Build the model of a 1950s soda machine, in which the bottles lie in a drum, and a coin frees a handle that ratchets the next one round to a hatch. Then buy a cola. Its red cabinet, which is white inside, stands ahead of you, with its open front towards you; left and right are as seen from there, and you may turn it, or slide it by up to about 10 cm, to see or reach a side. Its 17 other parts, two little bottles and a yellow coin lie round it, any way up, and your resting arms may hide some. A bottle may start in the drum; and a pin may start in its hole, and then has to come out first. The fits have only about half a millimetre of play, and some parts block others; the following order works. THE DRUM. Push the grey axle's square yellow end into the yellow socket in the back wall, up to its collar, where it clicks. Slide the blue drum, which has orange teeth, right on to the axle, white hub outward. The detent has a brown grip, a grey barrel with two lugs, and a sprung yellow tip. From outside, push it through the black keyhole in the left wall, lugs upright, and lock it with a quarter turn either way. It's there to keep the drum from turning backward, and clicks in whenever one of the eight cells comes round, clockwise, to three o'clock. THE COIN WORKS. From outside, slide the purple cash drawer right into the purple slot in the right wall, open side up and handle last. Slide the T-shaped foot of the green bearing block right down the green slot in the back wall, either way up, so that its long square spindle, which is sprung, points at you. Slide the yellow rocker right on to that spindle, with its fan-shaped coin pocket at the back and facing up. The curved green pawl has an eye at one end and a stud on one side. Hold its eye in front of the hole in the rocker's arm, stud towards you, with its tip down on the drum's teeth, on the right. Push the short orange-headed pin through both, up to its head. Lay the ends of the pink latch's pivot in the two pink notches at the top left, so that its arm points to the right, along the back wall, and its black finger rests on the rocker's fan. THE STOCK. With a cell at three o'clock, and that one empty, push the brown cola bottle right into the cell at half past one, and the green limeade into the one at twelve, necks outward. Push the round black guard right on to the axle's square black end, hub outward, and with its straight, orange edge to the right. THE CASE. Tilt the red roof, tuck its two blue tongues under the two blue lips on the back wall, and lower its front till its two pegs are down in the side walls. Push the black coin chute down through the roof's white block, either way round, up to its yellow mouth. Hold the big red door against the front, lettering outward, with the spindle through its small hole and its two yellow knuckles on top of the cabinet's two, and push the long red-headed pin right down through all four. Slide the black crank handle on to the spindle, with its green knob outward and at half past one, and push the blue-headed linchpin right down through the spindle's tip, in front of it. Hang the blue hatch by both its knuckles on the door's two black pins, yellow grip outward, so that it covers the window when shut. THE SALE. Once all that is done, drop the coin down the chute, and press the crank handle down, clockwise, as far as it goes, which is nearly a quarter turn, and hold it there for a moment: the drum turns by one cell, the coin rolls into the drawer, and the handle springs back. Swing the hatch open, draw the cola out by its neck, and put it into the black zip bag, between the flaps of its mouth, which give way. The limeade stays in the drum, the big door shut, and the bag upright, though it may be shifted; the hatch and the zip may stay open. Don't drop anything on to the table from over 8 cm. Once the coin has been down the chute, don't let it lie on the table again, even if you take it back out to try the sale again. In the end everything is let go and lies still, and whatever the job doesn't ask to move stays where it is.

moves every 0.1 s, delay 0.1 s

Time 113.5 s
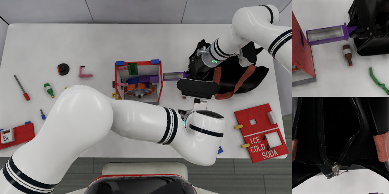C575 R536681318474597499504500400013e577584274 L535673283513595528598492481015e476573266

R494500501
R494500500
R495500500
R495500500
R495500500
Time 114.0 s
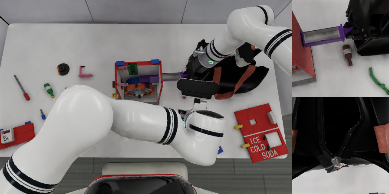C575 R534681318475597499504500400013e576583274 L535673283513595528598492481015e476573266

R496500500
R494500500501500500509
R492500500
R491499500
R493499500
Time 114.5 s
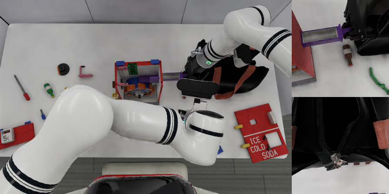C575 R533681318476597500504501400014e576583275 L535673283513595528598492481015e476573266

R497500500
R498500500
R498499500
R498499500
hold
hold
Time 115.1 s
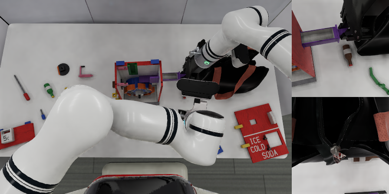C575 R531681318475597500504501400014e575583275 L535673283513595528598492481015e476573266

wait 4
R497500500
R495500500
R494500500
R494501500
R493501500
R494501500
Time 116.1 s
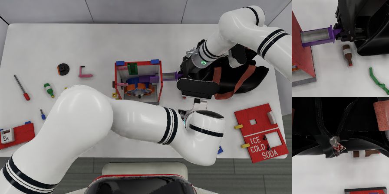C575 R529681318475597500504501400014e574583275 L535673283513595528598492481015e476573266

R494501500
R494501500
R494500500
R495500500
R494501500
